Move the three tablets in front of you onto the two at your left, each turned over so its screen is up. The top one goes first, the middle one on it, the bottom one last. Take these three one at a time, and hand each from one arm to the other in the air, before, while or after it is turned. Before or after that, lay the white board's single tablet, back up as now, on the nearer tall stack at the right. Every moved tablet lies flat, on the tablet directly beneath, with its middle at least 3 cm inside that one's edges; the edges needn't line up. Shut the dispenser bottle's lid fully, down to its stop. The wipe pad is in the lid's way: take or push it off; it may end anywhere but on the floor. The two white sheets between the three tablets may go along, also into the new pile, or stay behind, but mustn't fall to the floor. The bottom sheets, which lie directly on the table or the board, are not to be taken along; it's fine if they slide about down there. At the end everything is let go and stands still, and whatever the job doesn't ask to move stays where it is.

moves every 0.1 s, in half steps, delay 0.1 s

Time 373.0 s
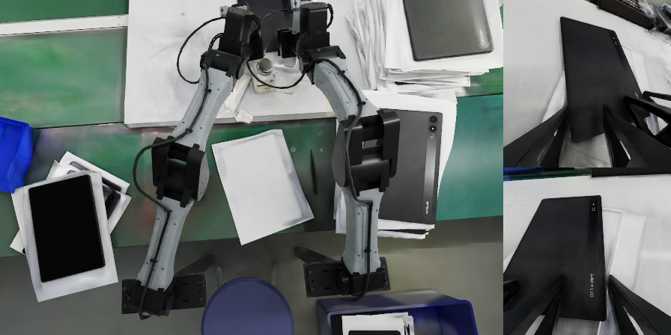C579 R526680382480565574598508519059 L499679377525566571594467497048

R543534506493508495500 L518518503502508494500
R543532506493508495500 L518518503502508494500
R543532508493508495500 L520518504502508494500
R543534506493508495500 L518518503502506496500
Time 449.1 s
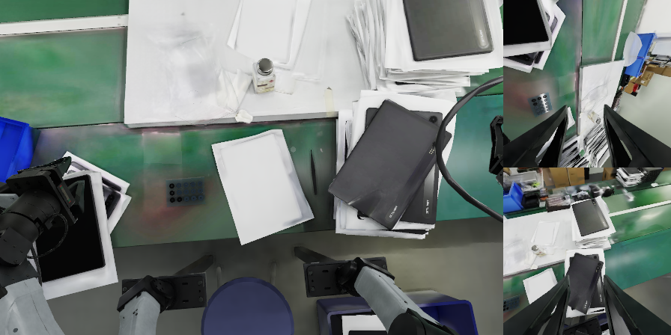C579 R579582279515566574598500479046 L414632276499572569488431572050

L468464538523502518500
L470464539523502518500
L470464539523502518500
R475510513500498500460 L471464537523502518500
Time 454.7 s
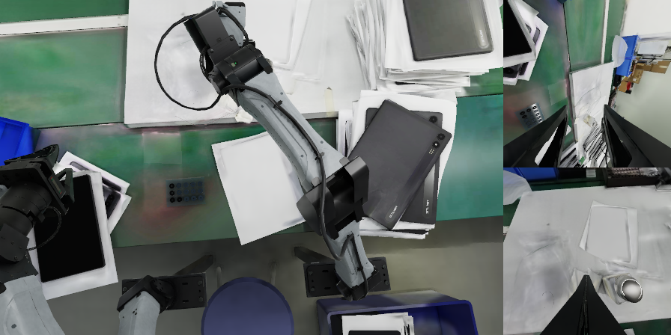C579 R488648350501571570600501499000 L410628280495566575494424565050

R503512499500504496500 L499496502
R503514499500504496500 L500496500
R503514499498504495500
R503514499500504496500
R503514499500504496500
R503514499500504496500
R503514499500504496500
R503514499498504495500
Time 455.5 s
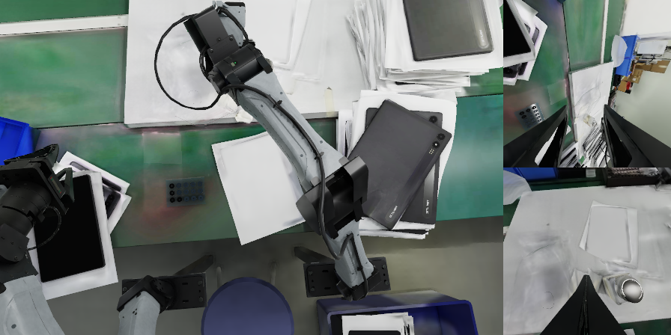C579 R488648350501571570600500498000 L410628281495565576494424565050

R501514498498504495500
R501514498
R501512498
R503508499
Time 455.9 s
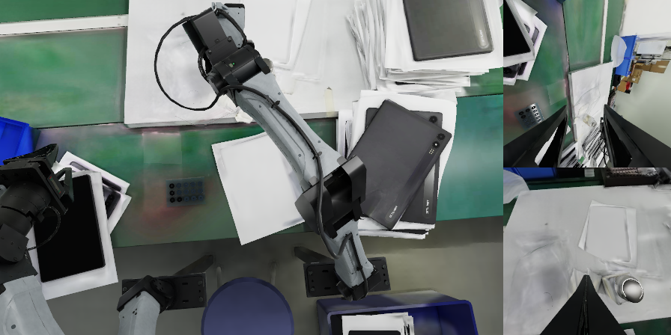C579 R488649350502571570600499497000 L410628281495565576494424565050

R503506499
R503506499
R503506499
R501506498
R501506498
R500504500
hold
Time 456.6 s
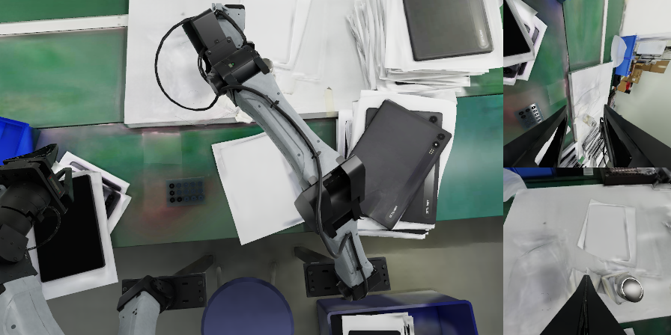C579 R488650350503571570600498497000 L410628281495565576494424565050

hold
hold
R497522503
R495544507
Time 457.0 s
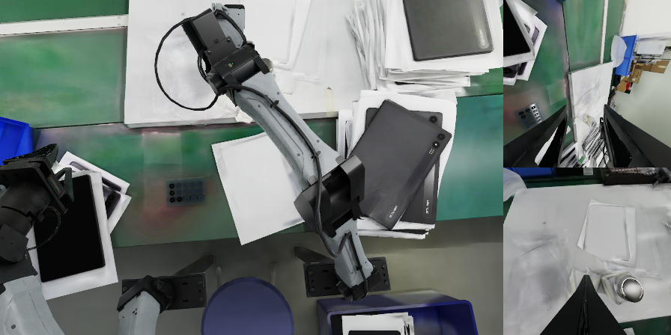C579 R488650350504571570600498497000 L410628281495565576494424565050

R492562509
R491576511
R488572512
R488562512
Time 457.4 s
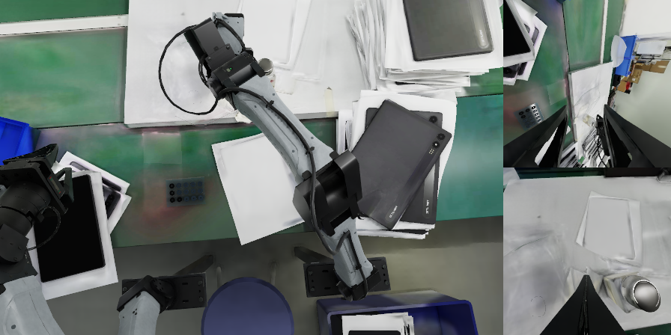C579 R488658351505573569600497497000 L410628281495565576494424565050

R489538510505500504500
R489530510505500504500
R488528508505500504500
R491526505
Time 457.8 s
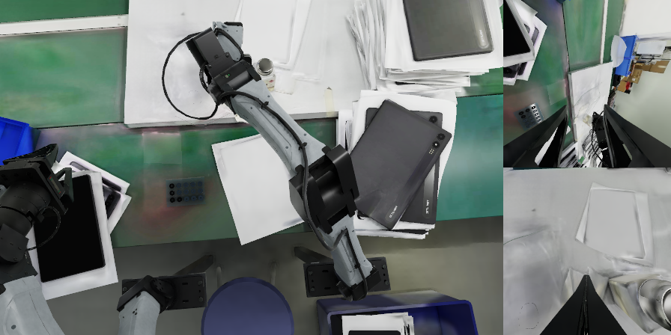C579 R487664352504572569600498496000 L410627281495565576494424565050

R488528502
R487526501
R483520499
R480514500
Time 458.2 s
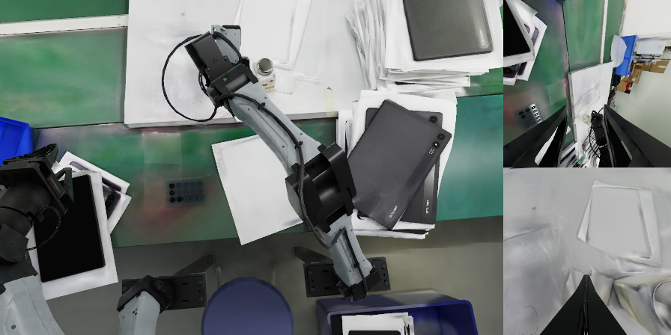C579 R485668352504572569600498497000 L410627281495565576494424565050

R482504501
R481496505
R483494504
R484498502
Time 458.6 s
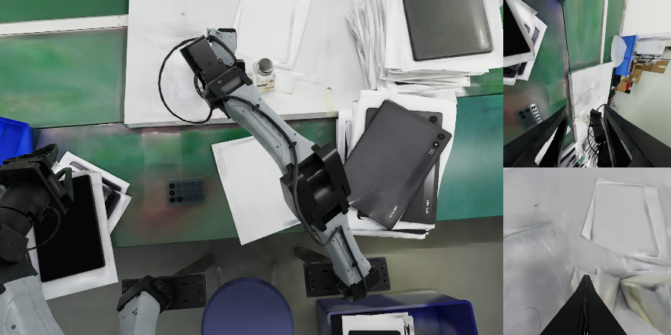C579 R482669352504572570600498497000 L410628281495565576494424565050

R492504499
R497506497
R501506498
R501504498
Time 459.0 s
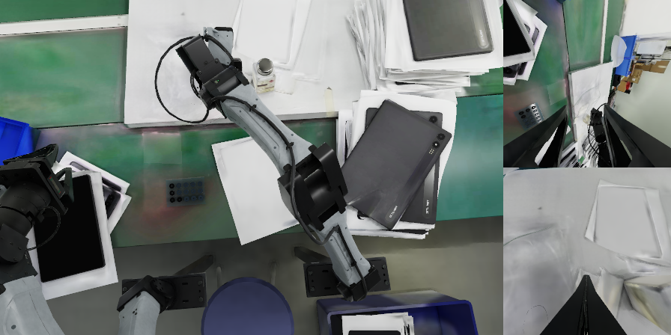C579 R481668352504571570600499496000 L410628281495565576494424565050

R501504498
R501504498
R499504497
R499504497
R499504497
R499504497
R499504497
R501504498
R499504497
hold
R499504497
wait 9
R496504500
R489504500
R483504499
R479504498
R480504496
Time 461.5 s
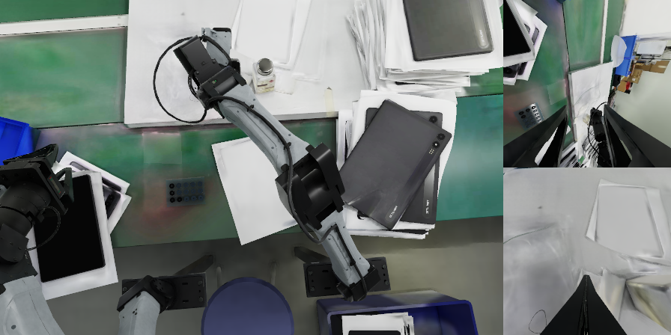C579 R480669352504571570600498496000 L410628281495565576494424565050

R482502497
R488502497
R493502497
hold
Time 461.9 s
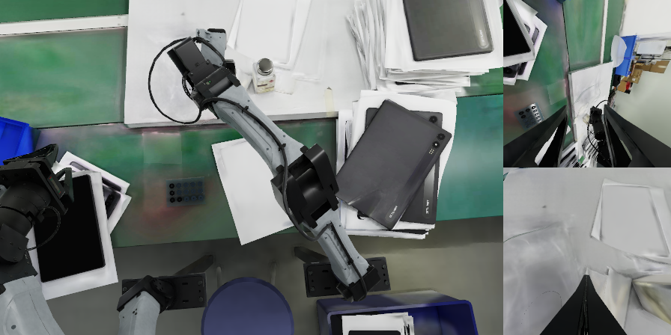C579 R477669352504571570600498496000 L410628281495565576494424565050

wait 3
R512486498
R523472497
R532456492
R542436488
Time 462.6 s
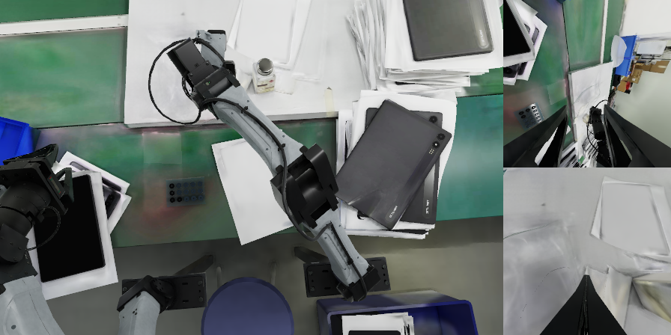C579 R477670351504572569600498496000 L410628281495565576494424565050

R541408476
R542380473505498504500
R542358468508498506500
R543348462508498506500
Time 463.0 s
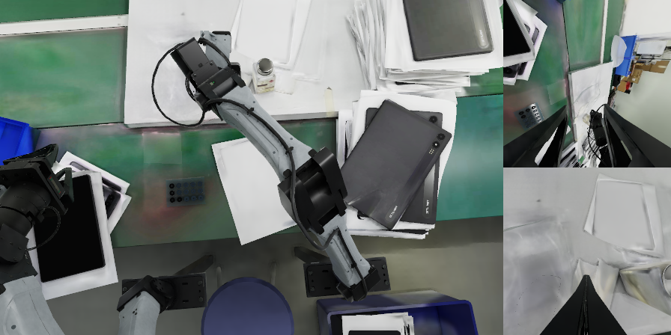C579 R481665347506574567600496496000 L410628281495565576494424565050

R550356450507496505540
R559368440504496502540
R569380427502494501540
R575384423504494502540
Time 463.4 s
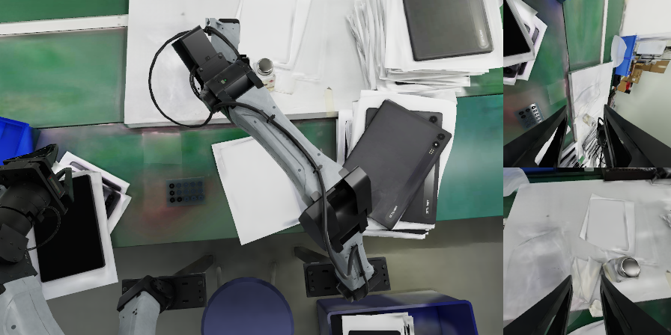C579 R487647340504572569600498497042 L410628281495565576494424565050

R586388417504492502540
R590390417506492502533
R595392417506492502517
R594396414506492502507
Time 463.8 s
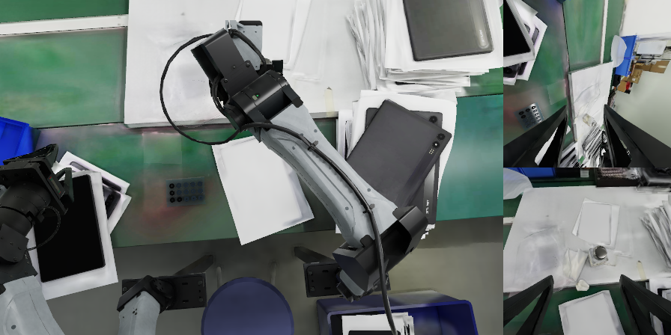C579 R498633328503572569600497499094 L410628281495565576494424565050

R594402410506490502500
R593408407504490502500
R593412405502490501500
R593414405502490501500
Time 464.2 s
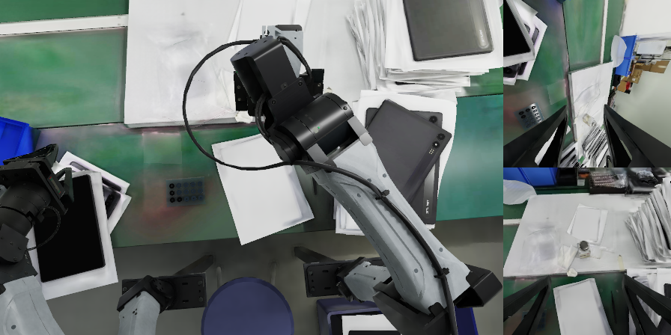C579 R511619315500570571600499501097 L410628281495565576494424565050

R567444431501490498500
R541472455499492497500
R516494479499492497500
R509504489496494498500
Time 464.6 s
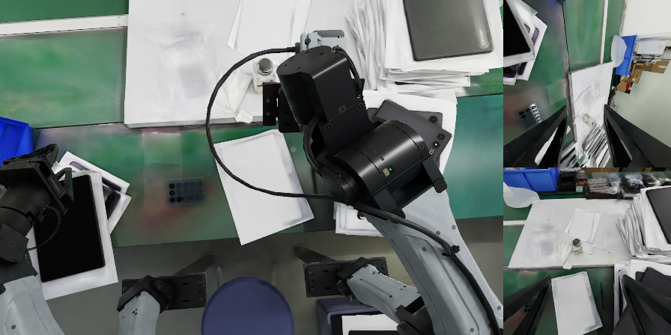C579 R520609306498569572600499504097 L410628281495565576494424565050

R508500492
R509496493
R509496495
R508494497
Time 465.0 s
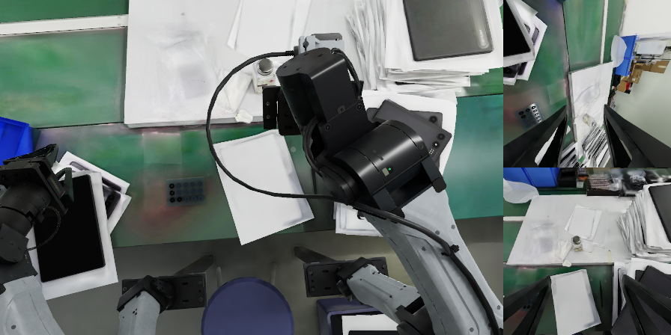C579 R520610305498571570600499505097 L410628281495565576494424565050

R508494497
R510494498
R508494497
R508494497
R508494497
R510492498
R510492498
R508492497
R506492496
